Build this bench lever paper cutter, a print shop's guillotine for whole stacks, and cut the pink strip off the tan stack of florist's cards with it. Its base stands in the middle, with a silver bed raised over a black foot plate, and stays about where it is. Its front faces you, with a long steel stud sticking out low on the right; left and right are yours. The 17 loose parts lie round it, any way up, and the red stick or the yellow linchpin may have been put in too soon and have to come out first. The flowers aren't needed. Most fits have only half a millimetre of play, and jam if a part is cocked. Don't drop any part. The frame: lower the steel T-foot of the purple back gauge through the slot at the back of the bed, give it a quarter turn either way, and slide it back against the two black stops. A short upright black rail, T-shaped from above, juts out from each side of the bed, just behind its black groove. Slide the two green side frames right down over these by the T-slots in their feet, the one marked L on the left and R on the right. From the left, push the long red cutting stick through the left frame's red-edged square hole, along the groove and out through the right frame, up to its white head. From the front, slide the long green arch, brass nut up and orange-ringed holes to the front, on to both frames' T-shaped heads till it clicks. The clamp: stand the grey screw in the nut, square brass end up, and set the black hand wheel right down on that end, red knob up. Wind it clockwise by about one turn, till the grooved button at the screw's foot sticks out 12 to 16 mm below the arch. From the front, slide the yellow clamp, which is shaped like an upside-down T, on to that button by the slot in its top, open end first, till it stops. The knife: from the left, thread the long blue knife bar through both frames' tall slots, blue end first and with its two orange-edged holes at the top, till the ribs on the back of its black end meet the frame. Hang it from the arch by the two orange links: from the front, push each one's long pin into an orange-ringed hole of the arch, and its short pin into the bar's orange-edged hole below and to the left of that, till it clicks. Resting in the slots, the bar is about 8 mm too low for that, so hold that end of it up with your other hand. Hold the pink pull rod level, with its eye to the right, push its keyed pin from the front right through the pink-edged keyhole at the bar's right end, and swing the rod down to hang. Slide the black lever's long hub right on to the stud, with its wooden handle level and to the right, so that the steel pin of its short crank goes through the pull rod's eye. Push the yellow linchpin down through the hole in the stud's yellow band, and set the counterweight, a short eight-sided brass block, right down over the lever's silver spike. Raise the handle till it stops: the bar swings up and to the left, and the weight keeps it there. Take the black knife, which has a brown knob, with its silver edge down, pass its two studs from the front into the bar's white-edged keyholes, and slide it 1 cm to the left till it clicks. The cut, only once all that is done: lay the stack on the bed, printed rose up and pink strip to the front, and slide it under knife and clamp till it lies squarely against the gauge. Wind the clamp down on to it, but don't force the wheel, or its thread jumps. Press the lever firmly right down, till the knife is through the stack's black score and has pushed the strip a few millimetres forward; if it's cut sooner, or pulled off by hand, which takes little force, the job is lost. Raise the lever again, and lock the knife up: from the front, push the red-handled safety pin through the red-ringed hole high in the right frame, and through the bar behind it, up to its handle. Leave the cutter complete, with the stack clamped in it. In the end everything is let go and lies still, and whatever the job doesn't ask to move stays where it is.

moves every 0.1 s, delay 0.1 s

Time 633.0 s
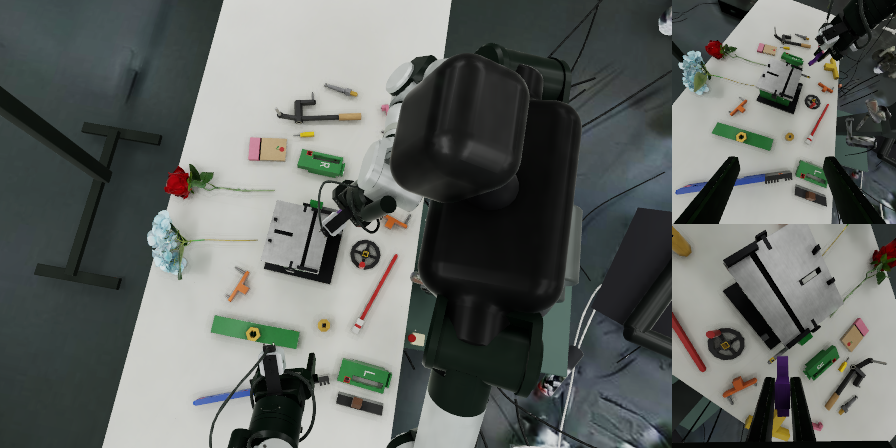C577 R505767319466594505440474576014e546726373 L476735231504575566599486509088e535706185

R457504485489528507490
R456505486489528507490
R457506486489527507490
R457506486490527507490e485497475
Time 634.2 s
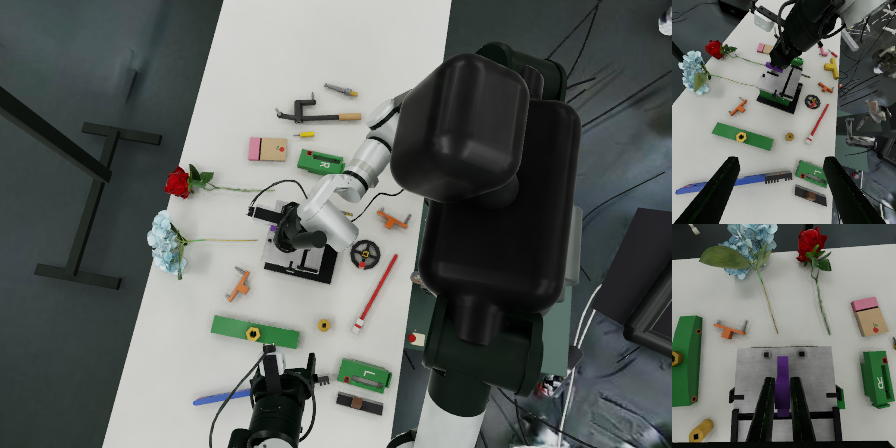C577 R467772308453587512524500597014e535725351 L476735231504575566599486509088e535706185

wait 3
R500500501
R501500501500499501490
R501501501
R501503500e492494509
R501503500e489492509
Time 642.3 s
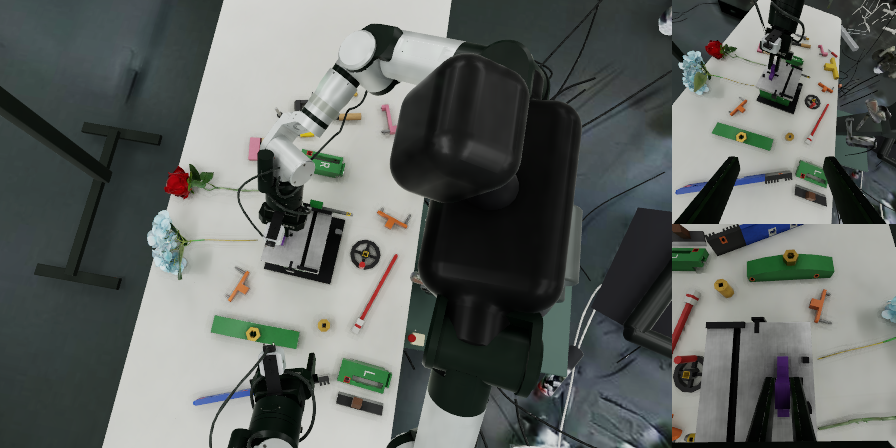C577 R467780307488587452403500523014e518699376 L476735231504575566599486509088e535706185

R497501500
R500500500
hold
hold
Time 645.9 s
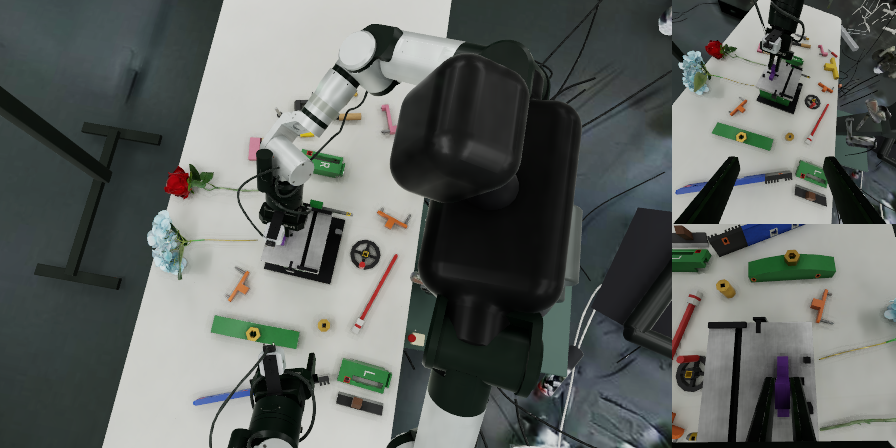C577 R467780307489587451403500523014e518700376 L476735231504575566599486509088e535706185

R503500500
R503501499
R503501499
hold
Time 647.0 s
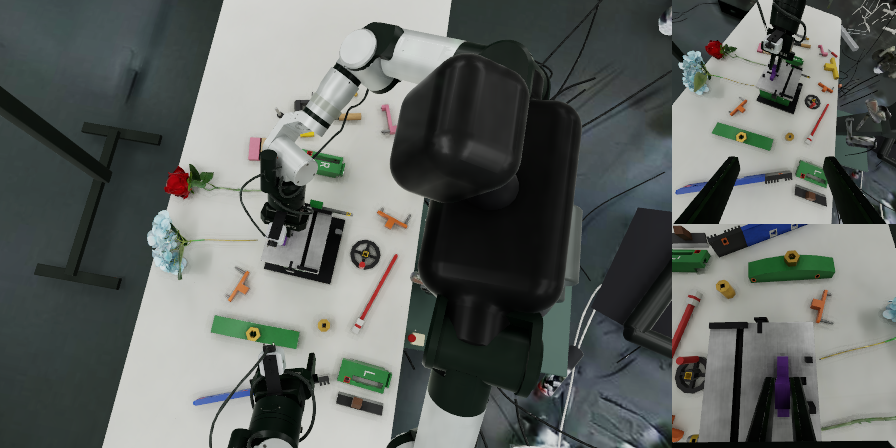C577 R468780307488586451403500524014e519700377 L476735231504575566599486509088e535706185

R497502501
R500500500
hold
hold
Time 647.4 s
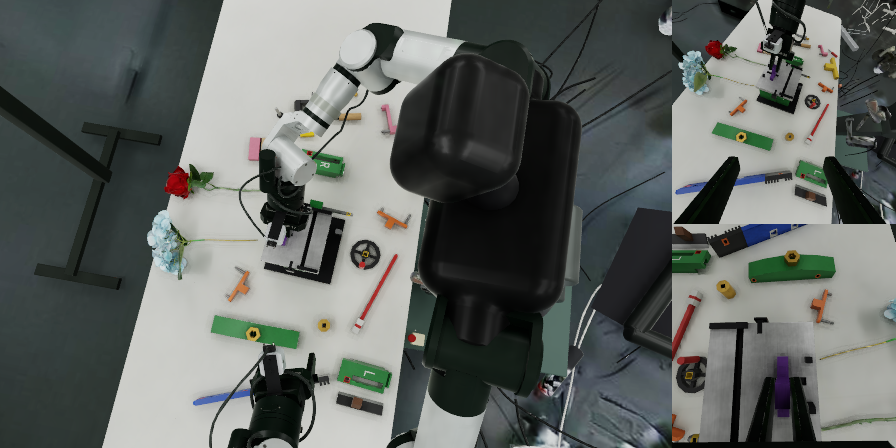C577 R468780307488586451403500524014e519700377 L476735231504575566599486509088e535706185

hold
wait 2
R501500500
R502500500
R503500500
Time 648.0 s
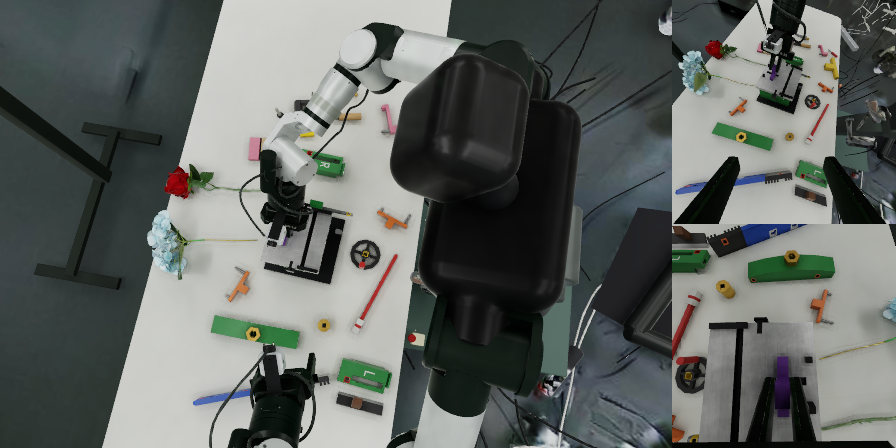C577 R468780307488586451403500524014e519700377 L476735231504575566599486509088e535706185

R503501500
hold
hold
hold
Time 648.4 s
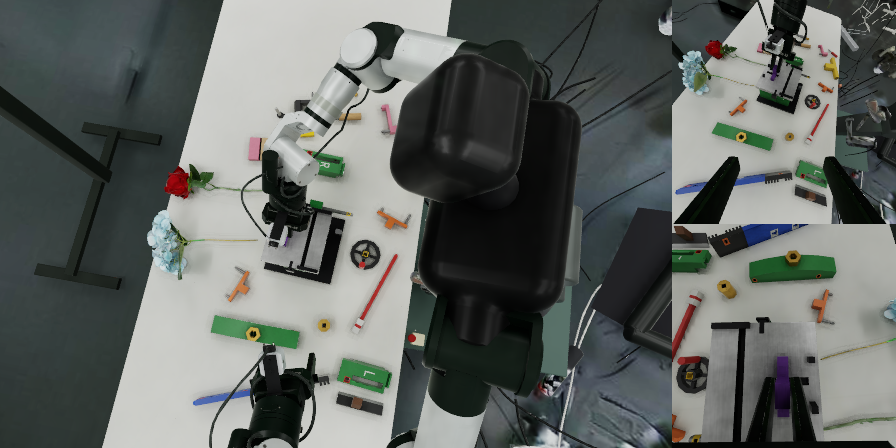C577 R469780307488586451403500524014e519699377 L476735231504575566599486509088e535706185

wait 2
R500500500500499500490
R500499500
R499499501
R497499501
R496499501
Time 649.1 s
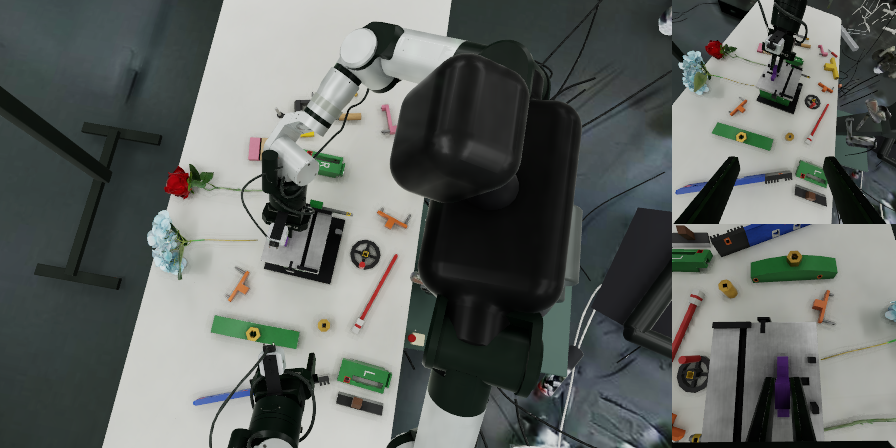C577 R469780307488586451403500523014e519700377 L476735231504575566599486509088e535706185

R495499501
R494499501
R494499502
R493499502
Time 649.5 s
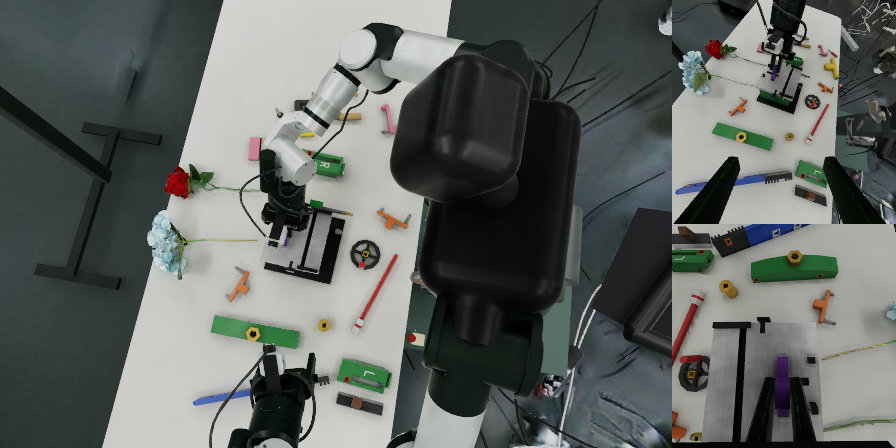C577 R469780307489586451403501523014e519700377 L476735231504575566599486509088e535706185

R493499502
R494499501
R494499501
R494499502
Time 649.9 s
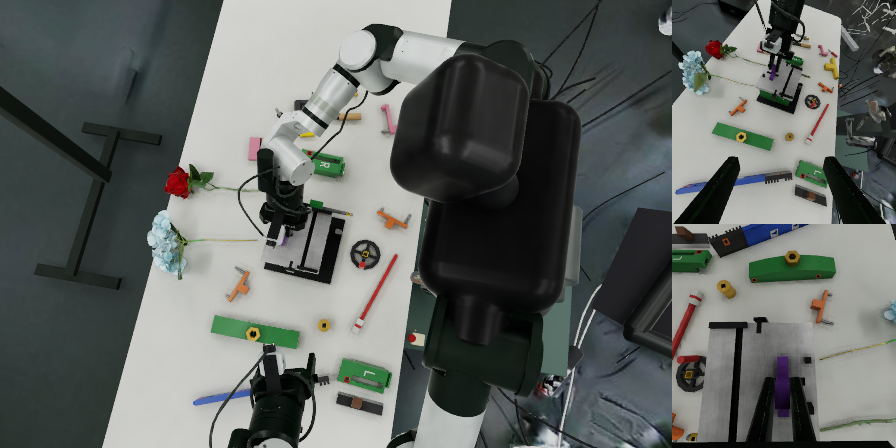C577 R467780307489586451403501523014e518700376 L476735231504575566599486509088e535706185

R493499502
R493499502
R494499502
R494499501
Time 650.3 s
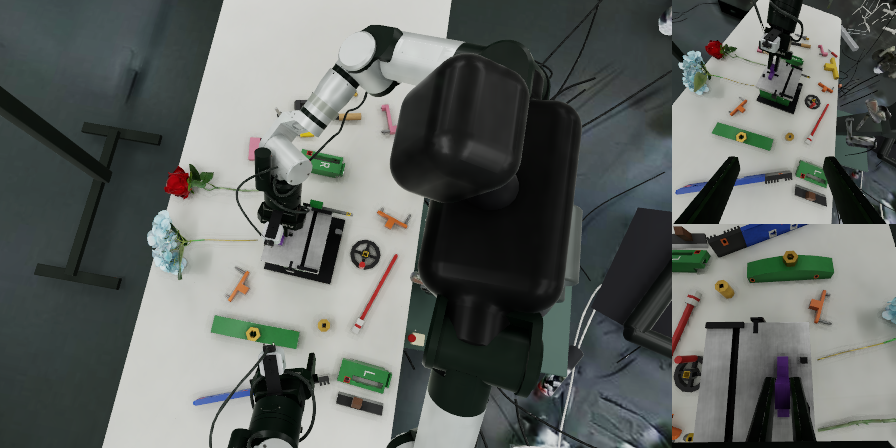C577 R466780307489586451403500523014e518700375 L476735231504575566599486509088e535706185

R494499501
R494499502
R494499502
R494499501
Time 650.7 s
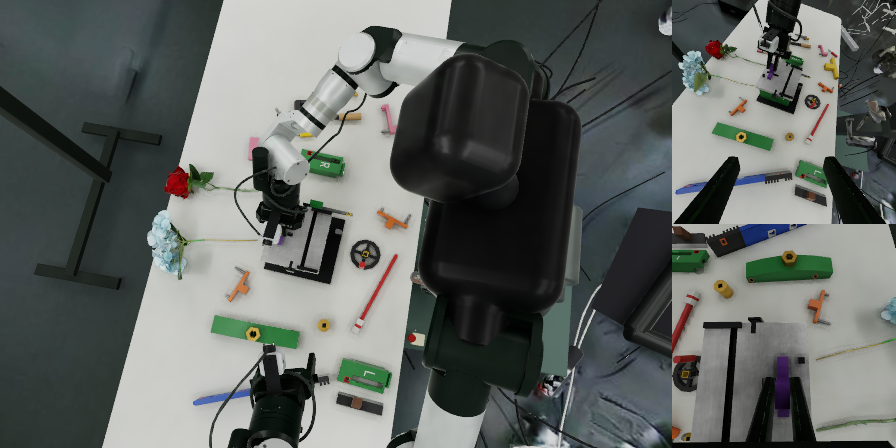C577 R465780307489586451403501523014e518700375 L476735231504575566599486509088e535706185

R494499501
R493499502
R493499502
R493499502
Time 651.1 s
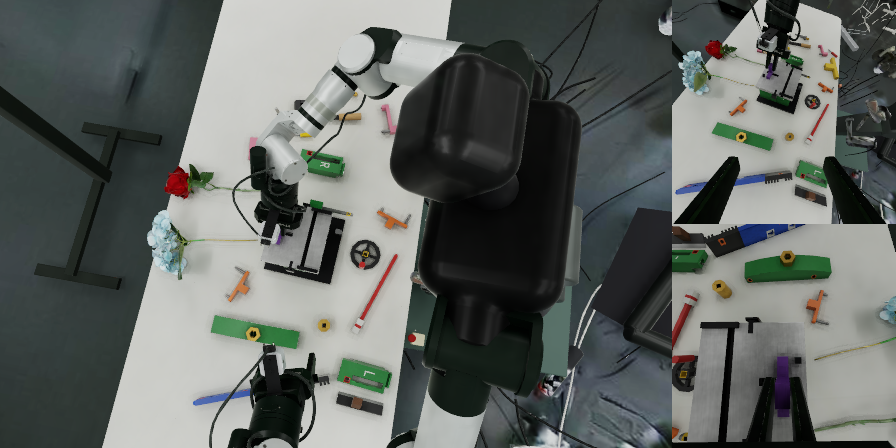C577 R464780308489586451403501523014e518700374 L476735231504575566599486509088e535706185

R494499501
R494499501
R494499501
R494499501
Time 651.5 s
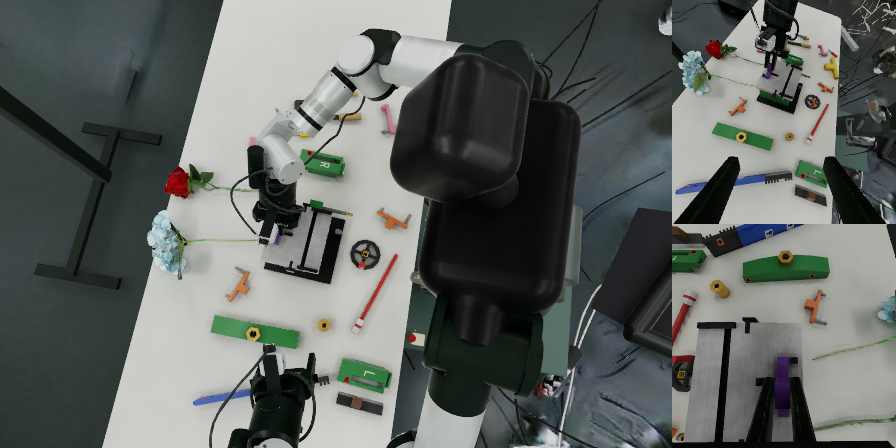C577 R463780308489586451403501523014e517700373 L476735231504575566599486509088e535706185

R500500500500500500490
R500500500
hold
hold
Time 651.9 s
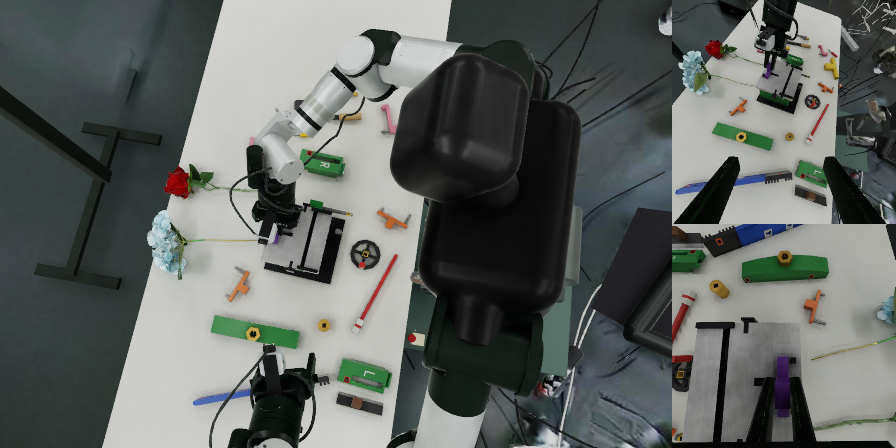C577 R463780308489586451403501523014e517700373 L476735231504575566599486509088e535706185

hold
R499501499500501501490
R498501500
R497500500
R500500500
hold
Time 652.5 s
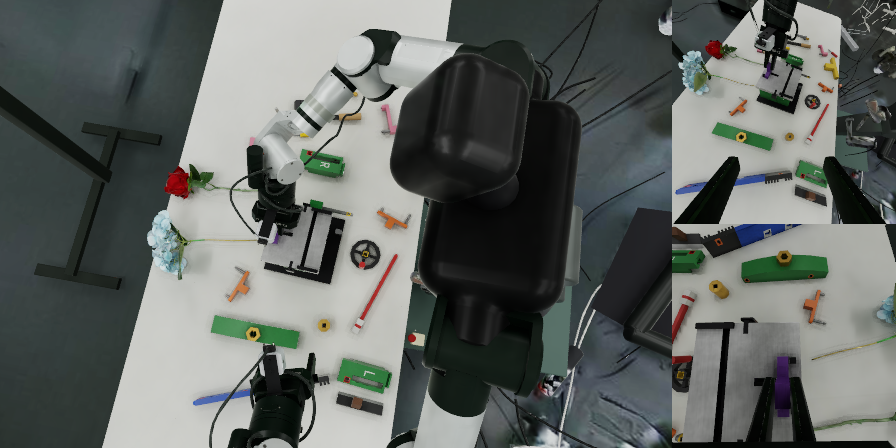C577 R463780308489586451403500523014e517700373 L476735231504575566599486509088e535706185

hold
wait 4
R498500501
R497500501
R497500501
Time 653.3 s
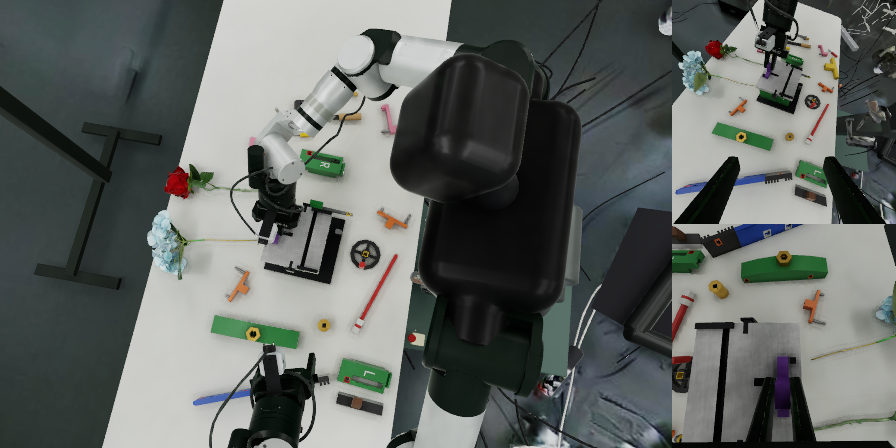C577 R463780308488586451403500523014e517700373 L476735231504575566599486509088e535706185

R496500501
R495500501
R495500501
R500500500500500500490
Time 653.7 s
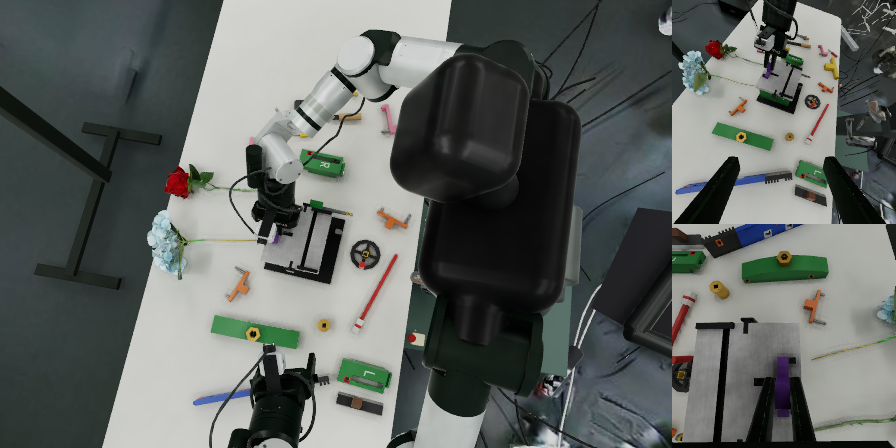C577 R463780308489586451403501523014e517700373 L476735231504575566599486509088e535706185

hold
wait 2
R499500500500500500514
R499500500500500500512
R500500500500500500509
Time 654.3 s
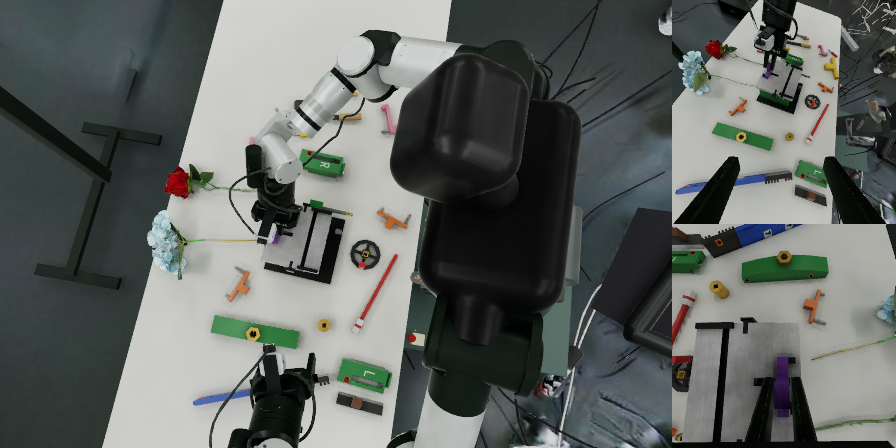C577 R463780308489586451403501523020e517700373 L476735231504575566599486509088e535706185

hold
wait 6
R499492504 L507507497499496499491
R500486508 L513515495498492497491
R502474516500502499500 L527529490496485495494e544498493
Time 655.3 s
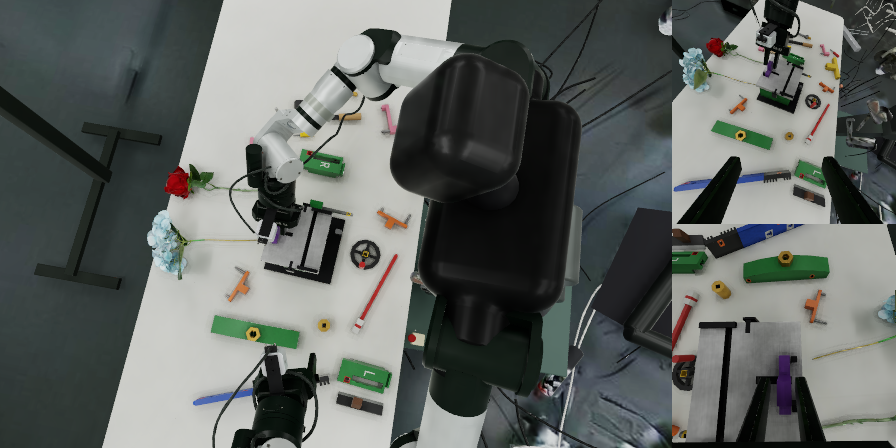C577 R463779309490586451403502523024e517699375 L478737231503576565598485512083e539706185

R505466521499503497500 L536539486495480494500e559497495
R509469523497509489500 L546547481493478491500
R514477522496515481500 L546548482493476491500
R516482520496517478500 L547548483494475491500
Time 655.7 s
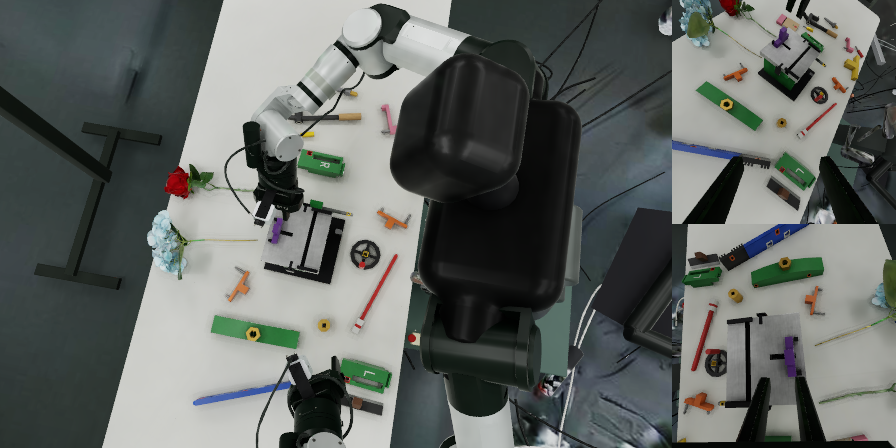C577 R467768316496586449406515532024e519693383 L492754225492581558589479541079e560707186

R516483518496518478500 L548548483494475491500
R515484519496518478500 L548549483494476491500
R516485520495518478500 L547549484494476491500
R516485520495518478500e512502514 L547548484494475491500
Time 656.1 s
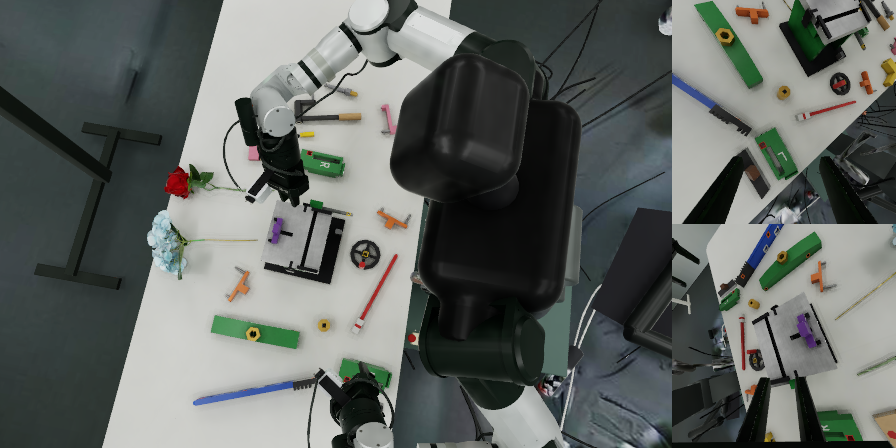C577 R475760323510581443428546552024e522691389 L510774217483588545565476572079e583708197

R517485520495518477500e513503514 L547547484494475491500
R517485518495518477500 L540541487495479492500
R517485519496518477500 L534534490496483494500
R517486519496518478500 L523523493497488496500e509494505
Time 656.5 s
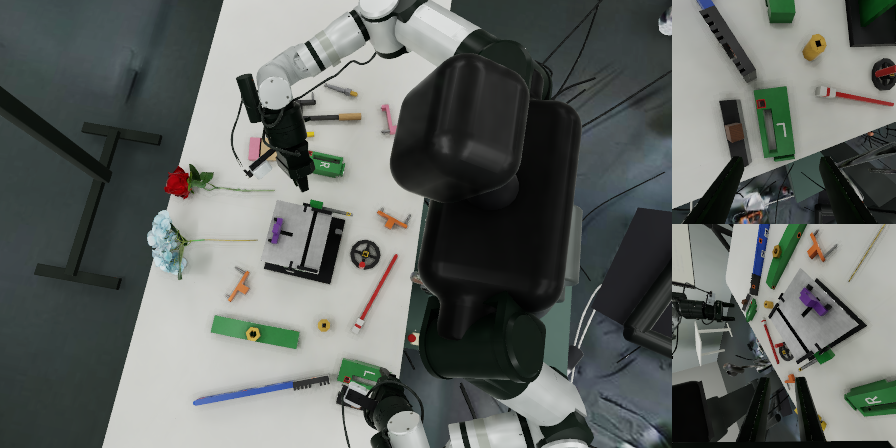C577 R483754330520571433463569562024e527691394 L527791210481593531536477590079e595708209

R516486519496517479500 L517516496499492497500e505491496
R514489516496514482500 L509507498499498498500
R511490513497512486500 L504503500
R508494509498508490500
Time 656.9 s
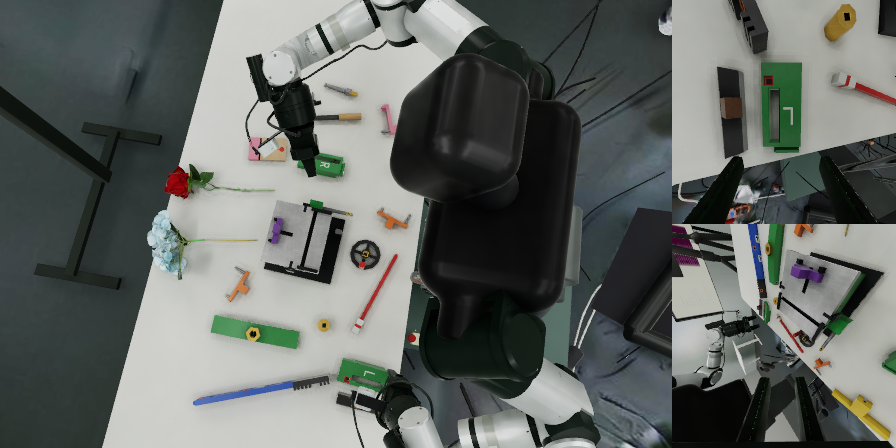C577 R489748337523561424498578562024e532689400 L533797209481594527526478594079e597706210

R505496507498505493500 Le499493490
R502498503499503497500 Le499493490
R500499502 L502500500
hold
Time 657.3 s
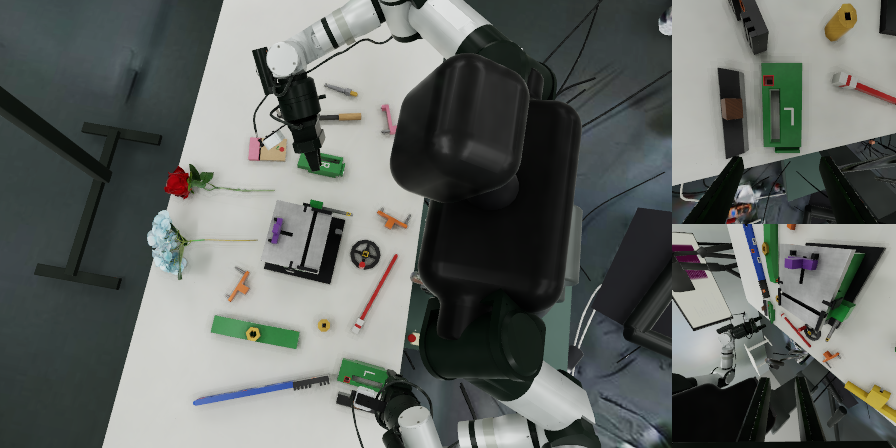C577 R491747339523557422509579561024e534689402 L532797208481594527527478594079e596705208

hold
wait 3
L497509503
L494518506501499500500
L492524509
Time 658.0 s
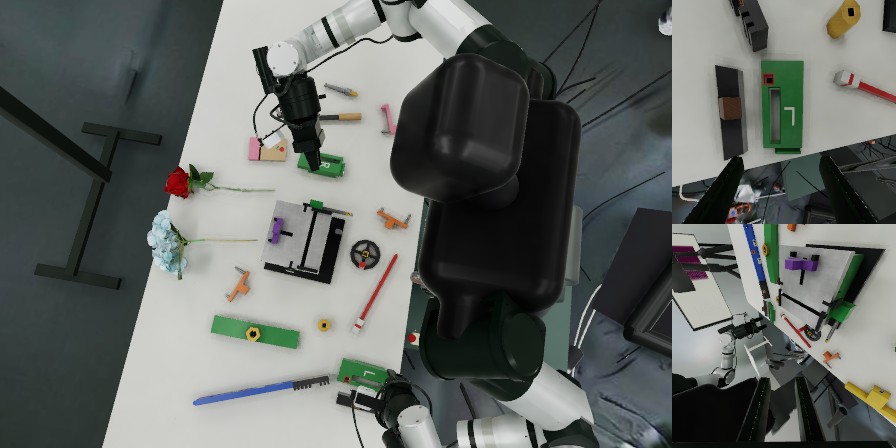C577 R491747339523558421509579560024e534689402 L532799209481594527526478594079e596706208

L493527509
L495521508e489509497
L496514506e492504494
L498506502
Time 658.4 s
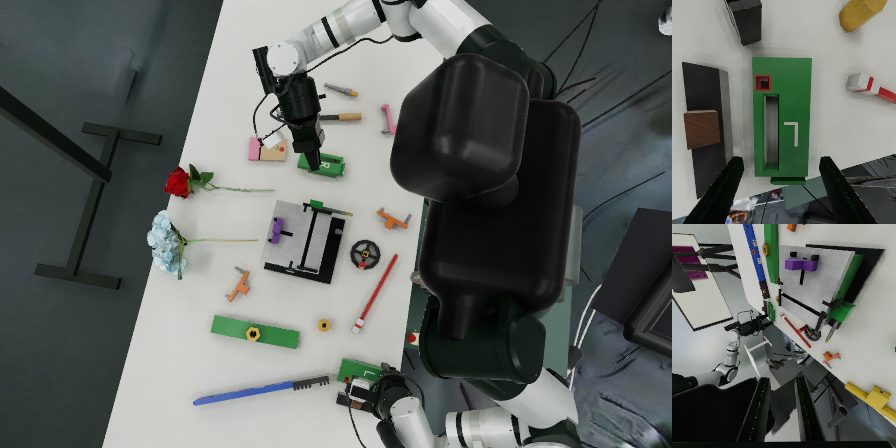C577 R491747339523558421509579560024e534689402 L530808212481594528526477594079e592711208

L498502502
L499500500500500500460
L499500500500500500460
L499500500500501500460
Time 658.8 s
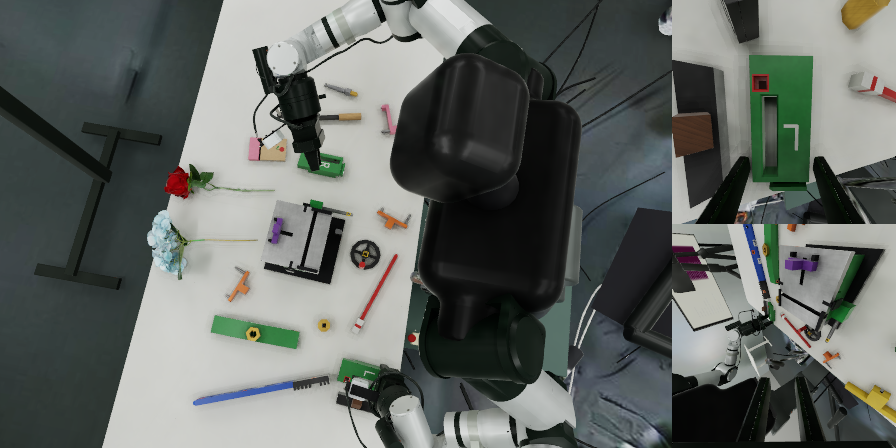C577 R491747339523558421509579560024e534689402 L530809212481594528526477594062e591711207

L499500500500501500460
L499500501500500500460
L499500501500500500460
L499493501
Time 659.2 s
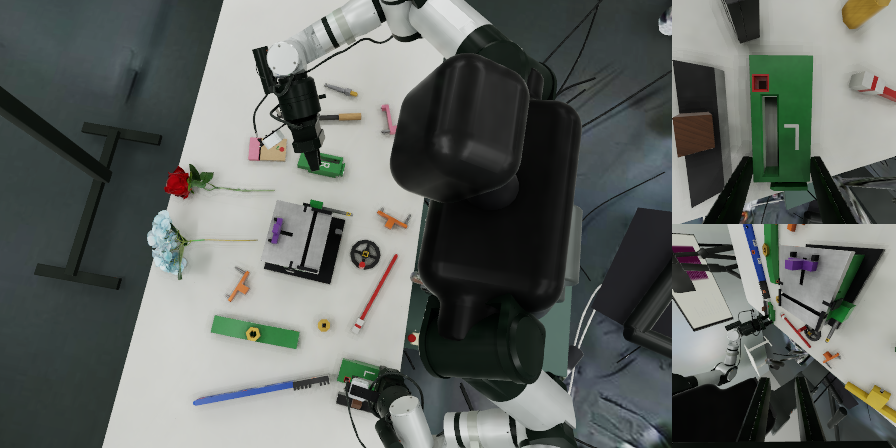C577 R491747339523558421509579560024e534689402 L530809212481594528526477594058e591711207

L499485501
L500475497
L501469495
L501474495
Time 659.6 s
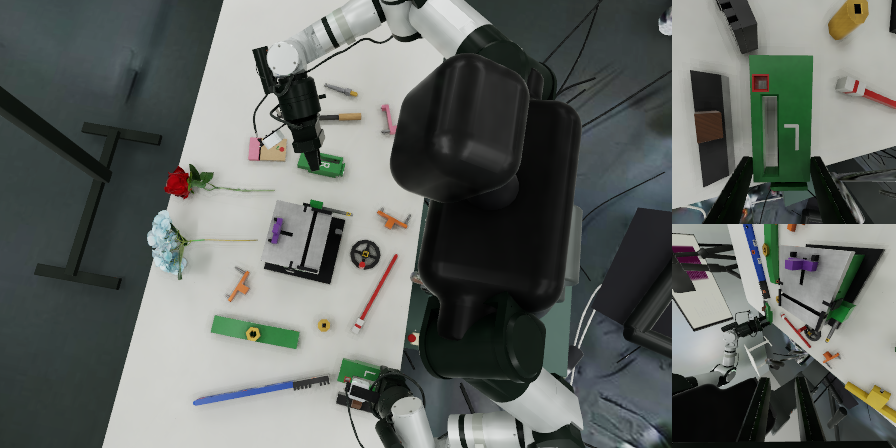C577 R491747339523558421509579560024e534689402 L530802212482594528526477594058e593708206

L501482496
L500491498
L500497499
hold
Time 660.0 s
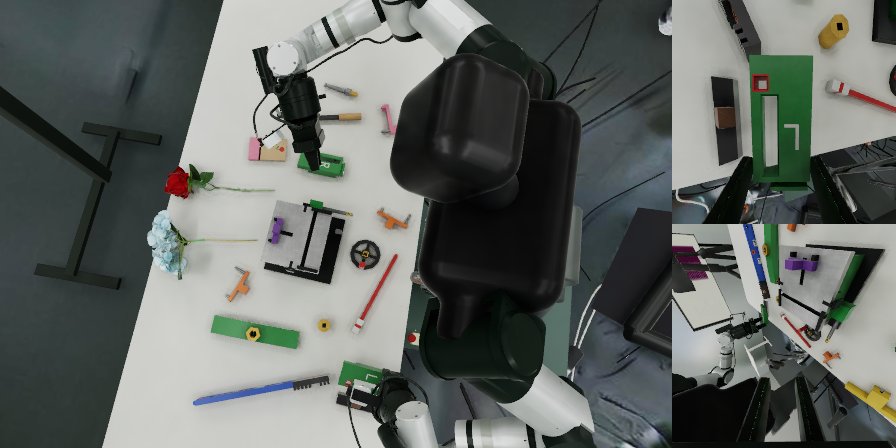C577 R491747339523558421509579560024e534689402 L530796211481594528526477594058e595704205

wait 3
L495493505501498497490
L491487510503495494490
L479475521506492488490
L474467529508489483490
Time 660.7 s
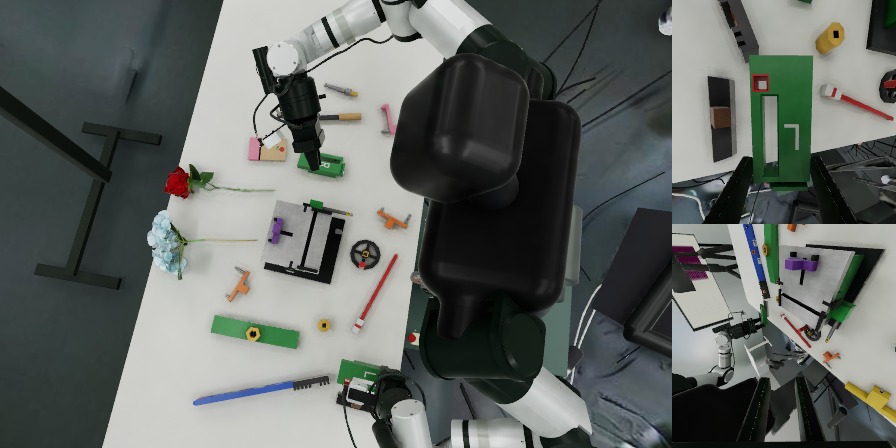C577 R491747339523558421509579560024e534689402 L529792215488594531517472594058e592705203

L465460535509488482490
L466458537510486480490
L463456537510486480490
L464456537510486479490
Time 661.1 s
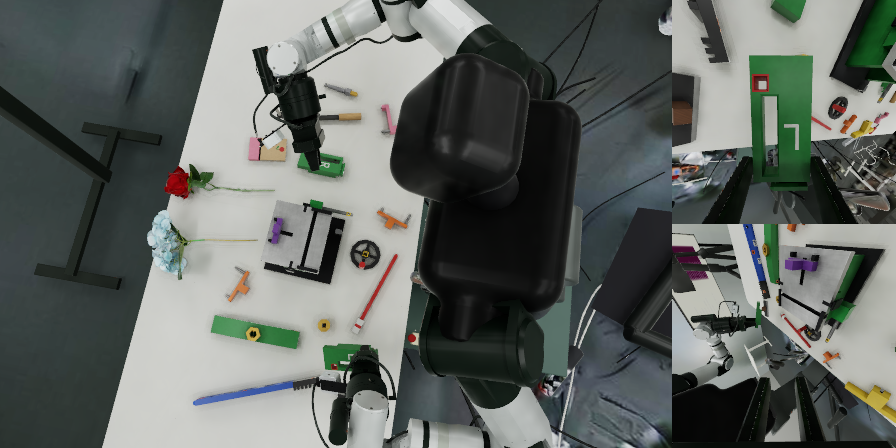C577 R491747339523558421509579560024e534689402 L518776229509590543485458590058e575713196

L464461537510486479490e437507486
L465465537510486480490e440500488
L468474536510486479490
L468480538510486478490
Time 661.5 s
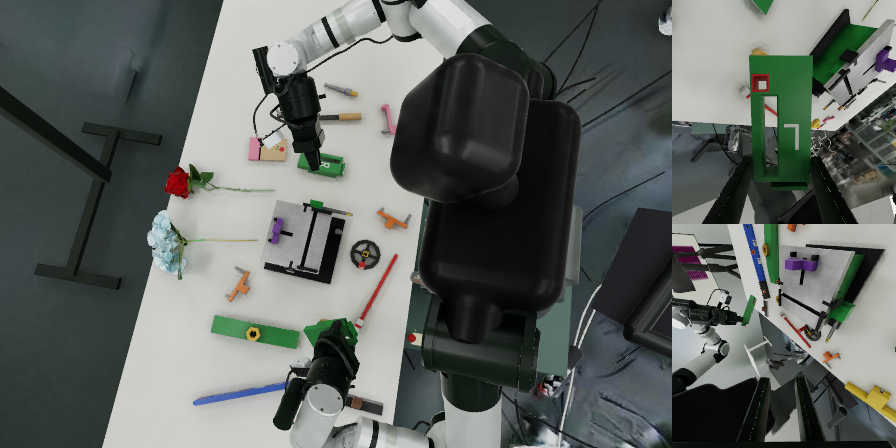C577 R491747339523558421509579560024e534689402 L504760245524577560452456576058e551717193

L468487539511485477490e455503509
L468491540511485478490e460500509
L469497536510485477490
L468498539511485478490
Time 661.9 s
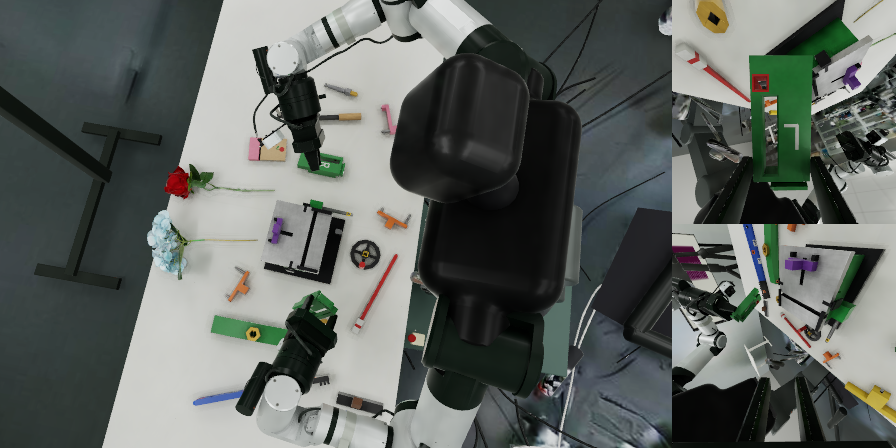C577 R491747339523558421509579560024e534689402 L491755260531557576423467556058e534719198

L468499539511485478490
L469498538510485478490e475506523
L474498532509487482490e481503518
L480500526507490485490
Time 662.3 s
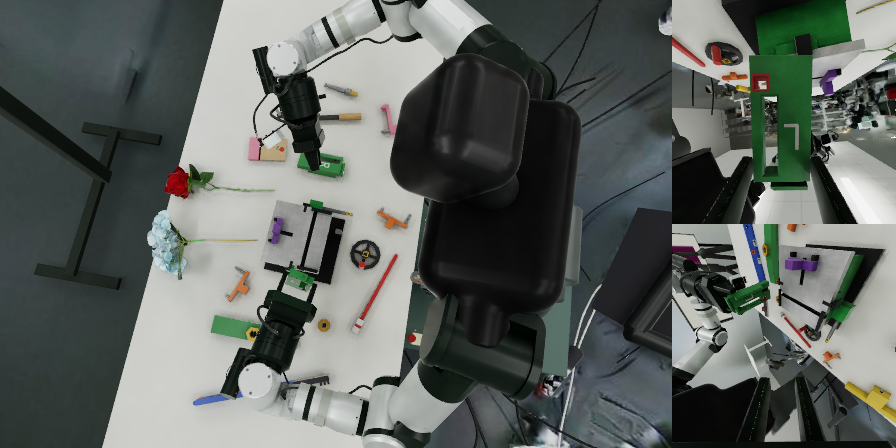C577 R491747339523558421509579560024e534689402 L479755275527535590406488533058e524723207

L486500519505493489490
L490499514503496493490
L495499507502498497490
L498498503
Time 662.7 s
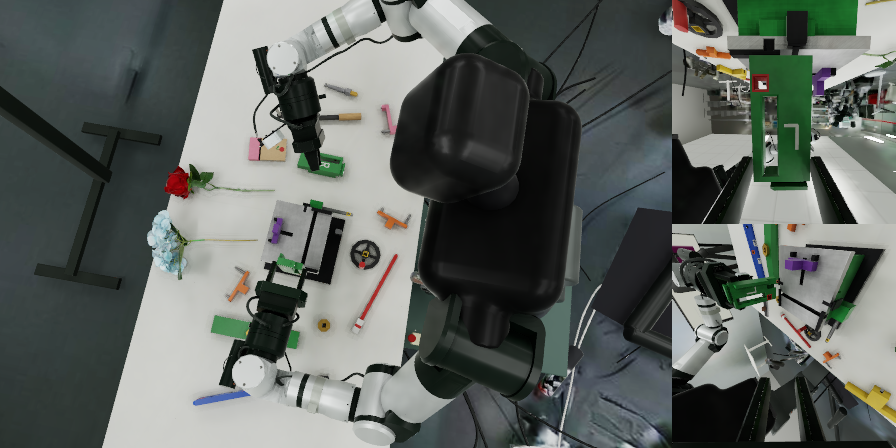C577 R491747339523558421509579560024e534689402 L474755281523526594403500524058e521724212

hold
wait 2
L499500501
L498501500
L497501500
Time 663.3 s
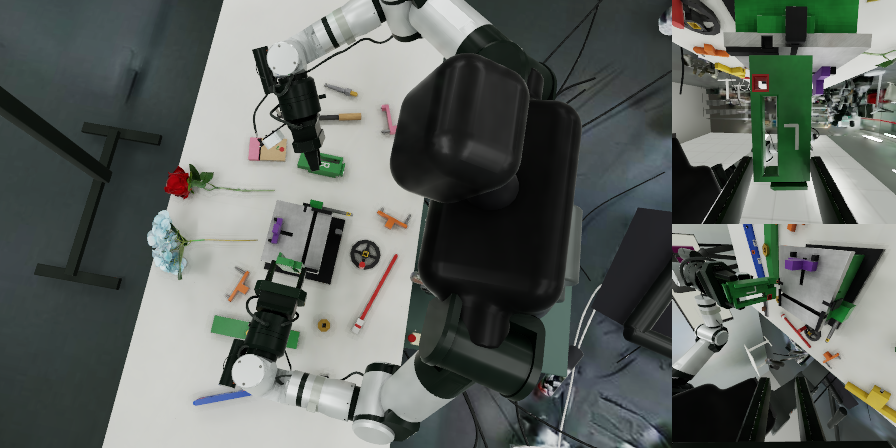C577 R491747339523558421509579560024e534689402 L473755282523526594403500523058e521724213

L498501500499500501490
L498501500
hold
L499502499
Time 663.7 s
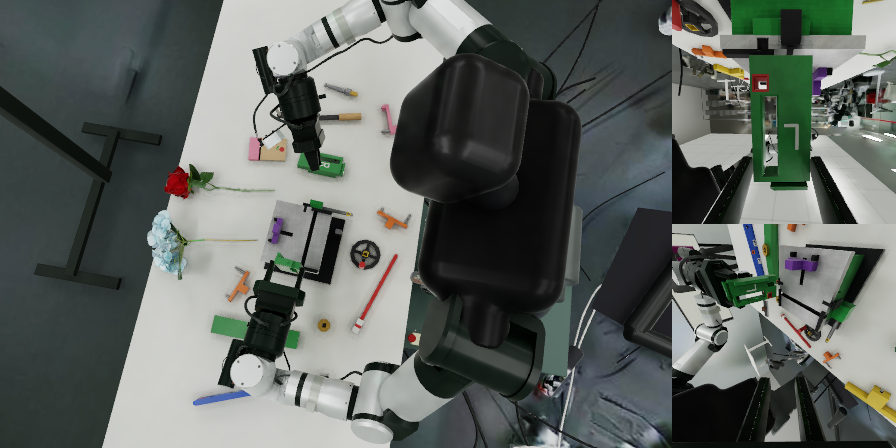C577 R491747339523558421509579560024e534689402 L473755282522526594403499523058e520724213

L500502500
L500503500
L500503500
L501503500
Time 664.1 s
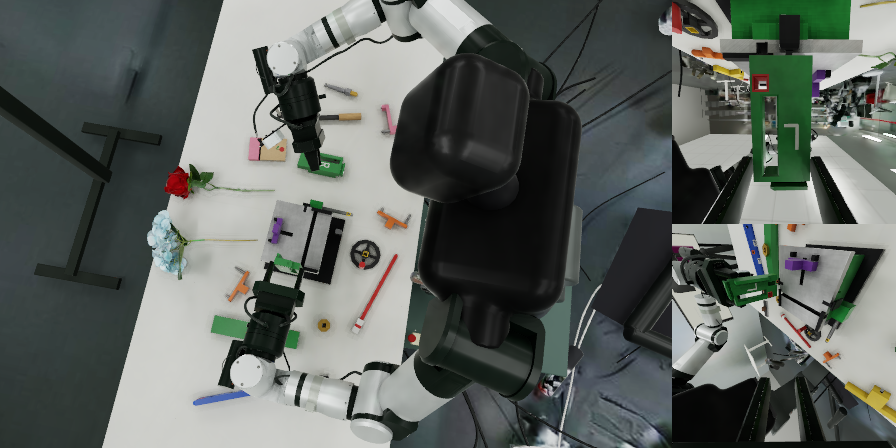C577 R491747339523558421509579560024e534689402 L472756281522526594403499523058e520724213

L501503501
L501504501
L501503501
L501503501
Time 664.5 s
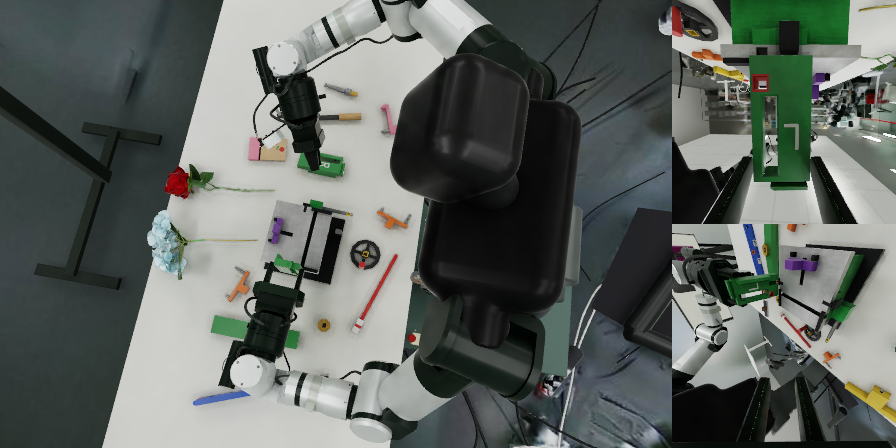C577 R491747339523558421509579560024e534689402 L472757281522527594403499523058e520724214

L501503501
L501503501
L501502501
L501503501
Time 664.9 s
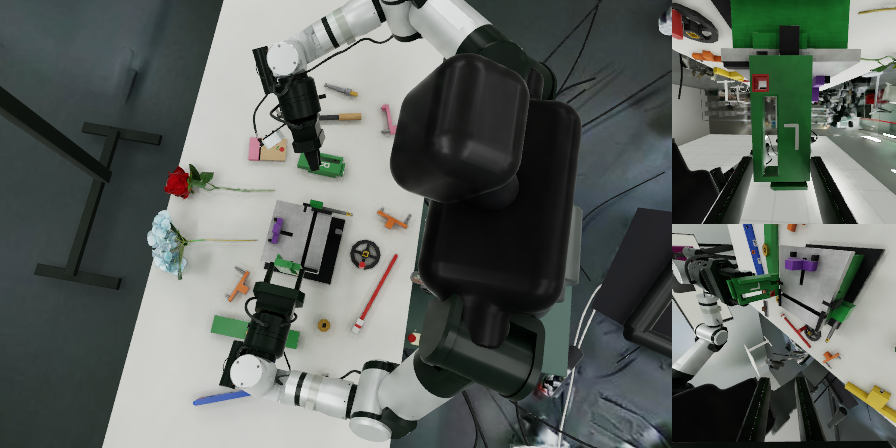C577 R491747339523558421509579560024e534689402 L472758281522527594403499523058e519724214

L501503501
L501503501
L501503501
L501504501
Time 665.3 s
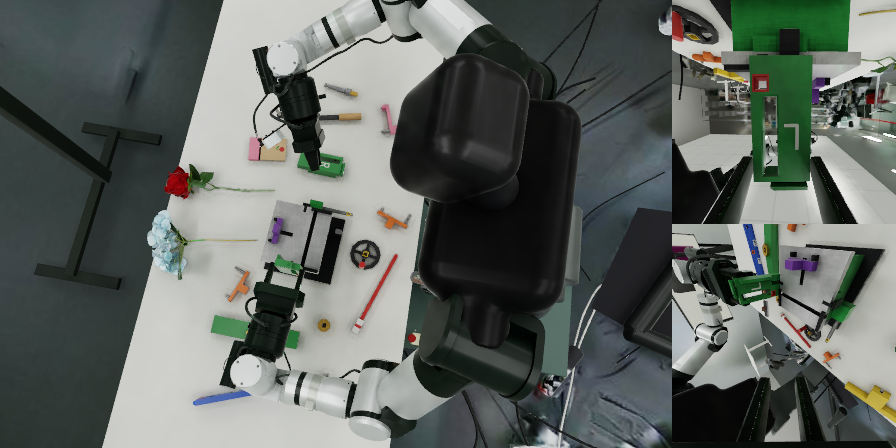C577 R491747339523558421509579560024e534689402 L472759281522526594403499523058e519724214

L501503501
L500503501e499498497
L500504501
L500503500
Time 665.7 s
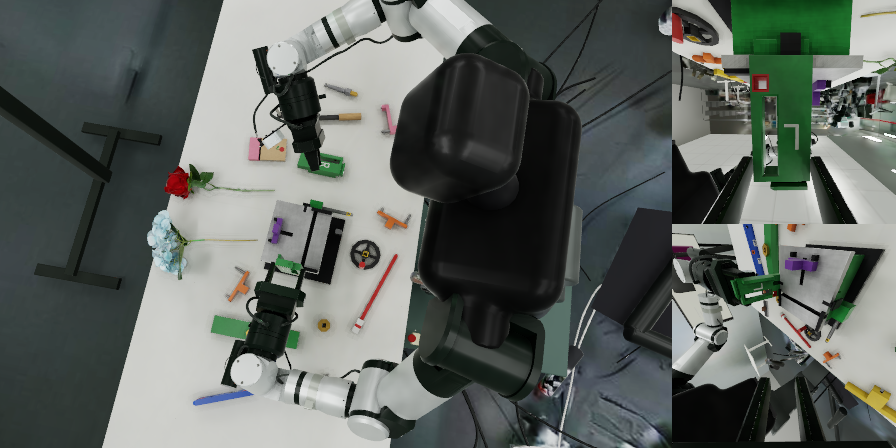C577 R491747339523558421509579560024e534689402 L473760281522526594403499523058e519724214

L500502500
L500502500
L500503500
L500503501
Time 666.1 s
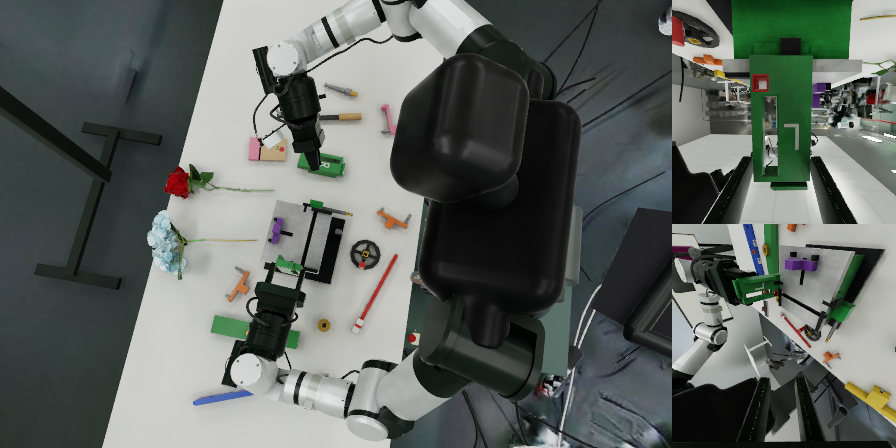C577 R491747339523558421509579560024e534689402 L472761281522526594403499523058e518724214

L500503501
L500503501
L500503501
L500503501
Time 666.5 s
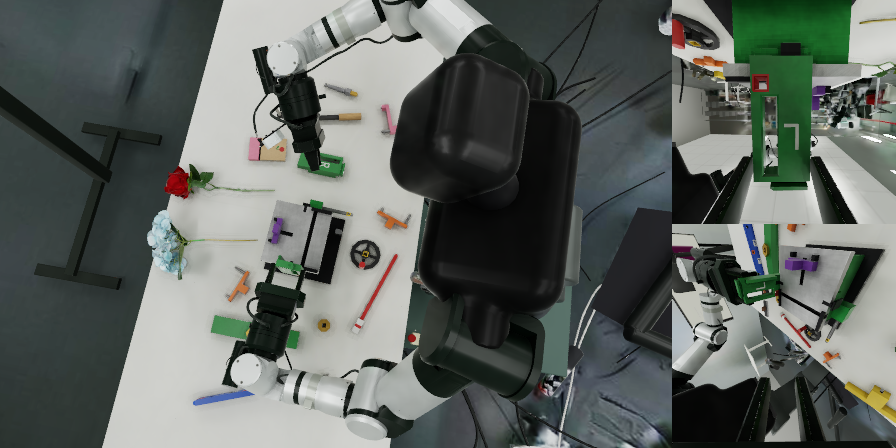C577 R491747339523558421509579560024e534689402 L472762281522526594403500523058e518724215

L500503501
L500503501
L500503501
L500502501
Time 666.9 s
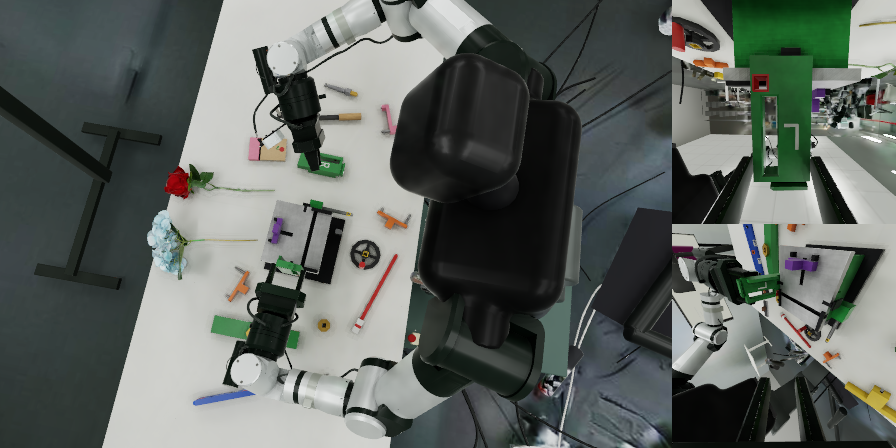C577 R491747339523558421509579560024e534689402 L472763281522526594403500523058e518724215

L500502501
L500502501
L500503501
L500503501
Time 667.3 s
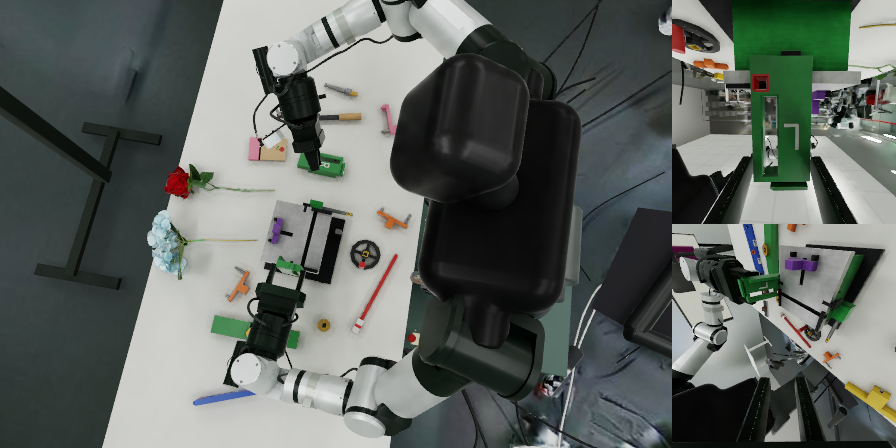C577 R491747339523558421509579560024e534689402 L472764281522526594403500523058e517724216

L500503501
L500503501
L500503501
L500503501
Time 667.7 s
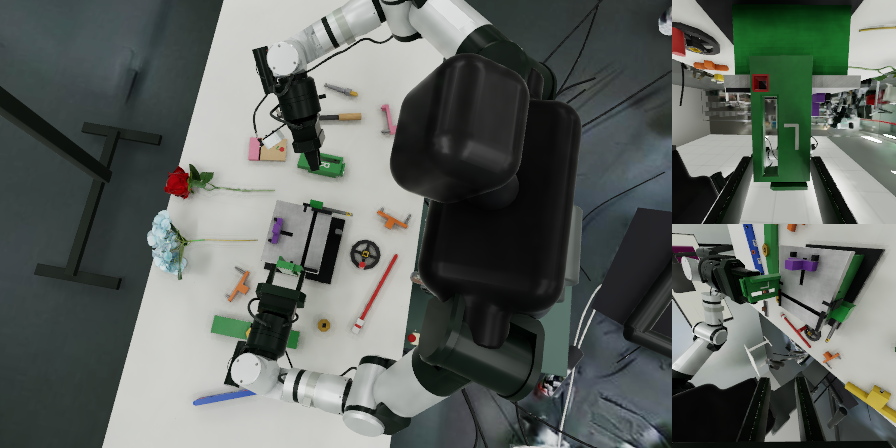C577 R491747339523558421509579560024e534689402 L472765281522526594403500523058e517724216

L500503501
L500503501
L500502501
L500502501
